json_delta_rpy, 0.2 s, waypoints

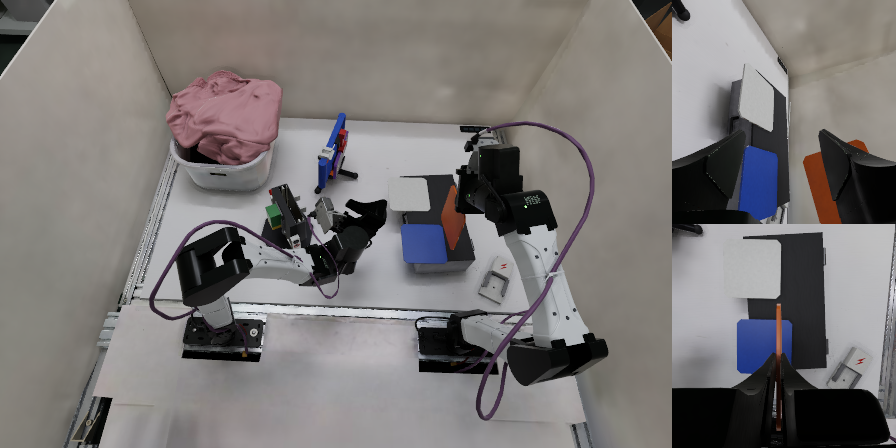R 270 -259 290, 72 4 -70, 6 -100 -1, 4. L 283 -69 200, 96 -23 -12, 2 -39 92, 75. Camera -200 26 988, 49 0 -87, 4 -100 2

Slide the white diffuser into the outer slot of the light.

{"right": {"position": {"x": -10.7, "y": -36.1, "z": -10.5}, "rotation": {"roll": -0.9, "pitch": 1.8, "yaw": -1.2}, "grip": 0.00}, "left": {"position": {"x": 8.1, "y": -18.4, "z": -27.2}, "rotation": {"roll": -8.4, "pitch": -1.0, "yaw": 1.1}}}
